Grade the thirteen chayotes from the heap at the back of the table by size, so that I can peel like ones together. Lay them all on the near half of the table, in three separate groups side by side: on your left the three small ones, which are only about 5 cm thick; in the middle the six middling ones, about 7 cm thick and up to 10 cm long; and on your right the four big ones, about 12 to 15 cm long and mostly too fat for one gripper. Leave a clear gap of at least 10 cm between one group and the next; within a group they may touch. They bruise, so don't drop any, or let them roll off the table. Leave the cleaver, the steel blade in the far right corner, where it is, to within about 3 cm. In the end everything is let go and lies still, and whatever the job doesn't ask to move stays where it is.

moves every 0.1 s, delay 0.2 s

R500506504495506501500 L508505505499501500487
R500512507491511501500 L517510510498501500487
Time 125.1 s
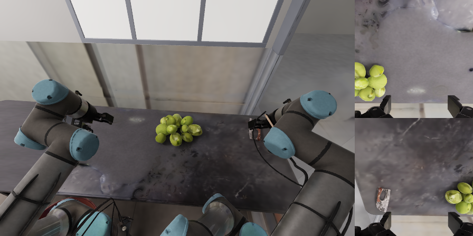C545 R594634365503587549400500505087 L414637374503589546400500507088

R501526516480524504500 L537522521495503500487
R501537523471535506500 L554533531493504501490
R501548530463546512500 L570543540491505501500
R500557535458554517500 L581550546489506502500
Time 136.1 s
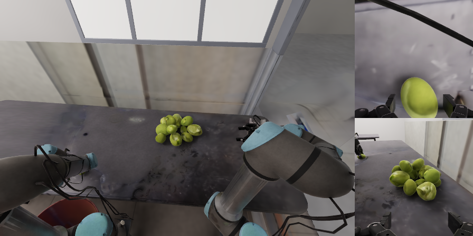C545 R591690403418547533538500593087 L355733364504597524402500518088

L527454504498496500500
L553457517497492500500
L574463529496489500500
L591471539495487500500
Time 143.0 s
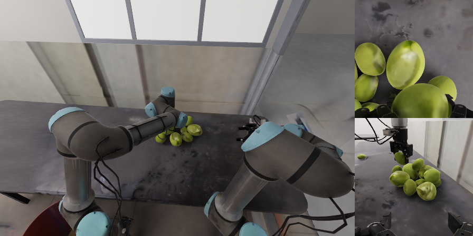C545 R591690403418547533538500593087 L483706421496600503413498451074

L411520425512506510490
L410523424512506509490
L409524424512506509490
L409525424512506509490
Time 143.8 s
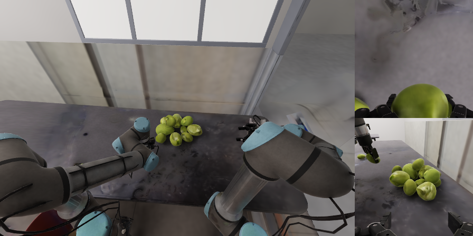C545 R591690403418547533538500593087 L441716384481595523409492459074

L415525430512505509490
L429525441510504507490
L441526452508503506490
L460526468506502504490
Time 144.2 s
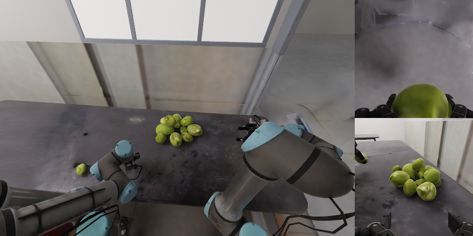C545 R591690403418547533538500593087 L421722366475591534408489462074

L476526481504502502490
L487525490
L495523496
L498517498
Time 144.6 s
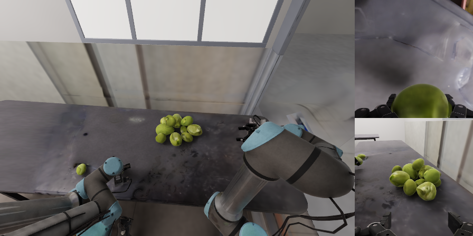C545 R591690403418547533538500593087 L411728359473588538408488463074

L499511499
L500506500
L500503500
hold
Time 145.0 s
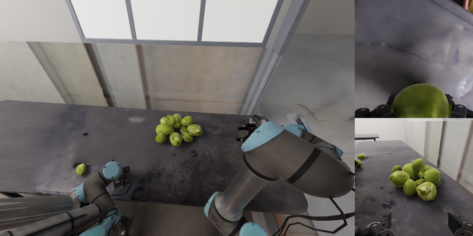C545 R591690403418547533538500593087 L411732358473588539408488464074

hold
hold
hold
hold
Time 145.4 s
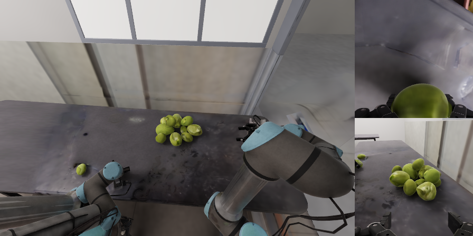C545 R591690403418547533538500593087 L411733358473588539408488464074

L501499500500500500514
L501498500500500500514
L501498500500500500514
L501498500500499500514
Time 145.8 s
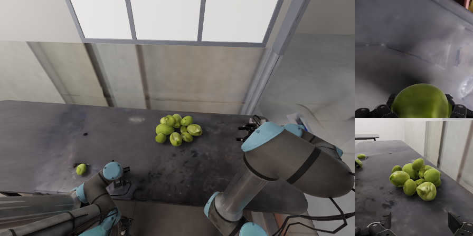C545 R591690403418547533538500593087 L411733358473588539408488464074

L504488495500499500512
L506479491
L516460489
L524446488
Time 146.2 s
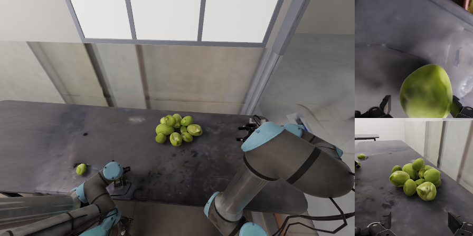C545 R591690403418547533538500593087 L411731358473588539408488463088

L537445508499499497500
L548448527497498494500
L559458552496498492500
L567468572495497491500
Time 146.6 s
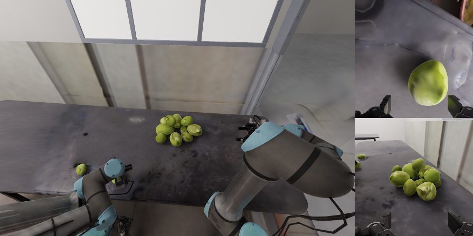C545 R591690403418547533538500593087 L418719357474589538408489463088

L573475586495497490500
L576480594495496489500
L577483598496496489500
L577484600496496489500
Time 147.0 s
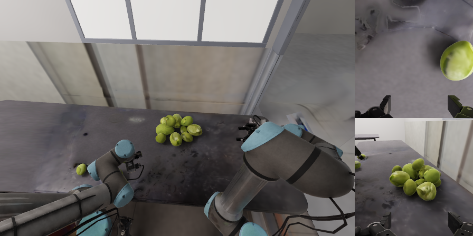C545 R591690403418547533538500593087 L434711374480592534408494461088

L577484601496496489500
L577484601496496489500
L577484601496496488500
L577483600496496488500
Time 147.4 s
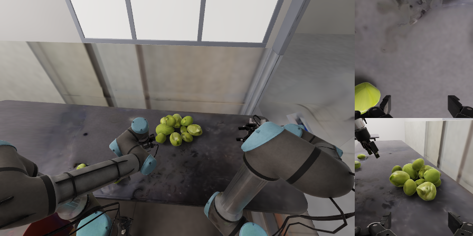C545 R591690403418547533538500593087 L453706398487595530409501458088

L576484599496497489500
L575484598496497489500
L569485590496497490500
L563487582496497491500
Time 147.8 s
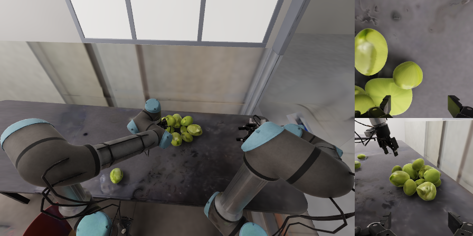C545 R591690403418547533538500593087 L471702422496596527411509455088

L550490565497497492500
L538492550498498494500
L524495533499498496500
L514498520
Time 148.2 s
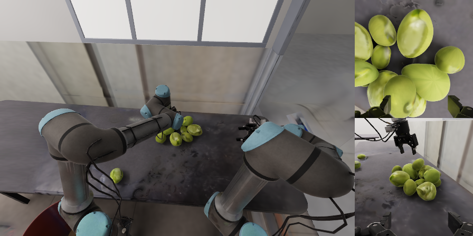C545 R591690403418547533538500593087 L486698442503597524413514453088

L507500511
L503501506
L501501503
L500501502
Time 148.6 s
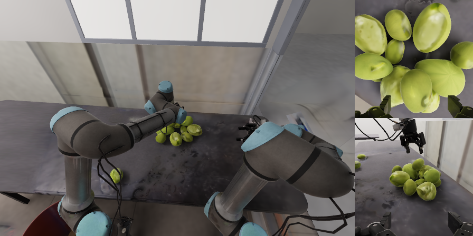C545 R591690403418547533538500593087 L489698445504597524414515452088

hold
hold
hold
hold
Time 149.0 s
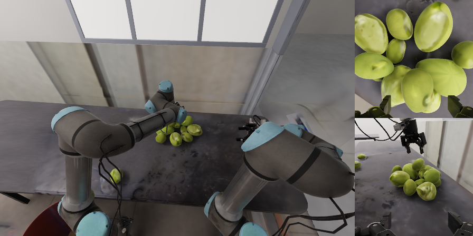C545 R591690403418547533538500593087 L489698446504597524414515452088

hold
L500508503494497501500
L501516507489494502500
L502522509486492502500
L502526510486492502500
L502526508489494501500
L501525506493496501500
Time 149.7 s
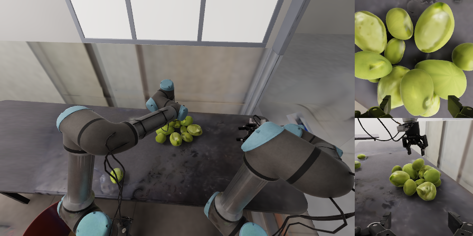C545 R591690403418547533538500593087 L489703448502599514416509446088

L501524504496498500500
L501524503
L501523503
L501523503
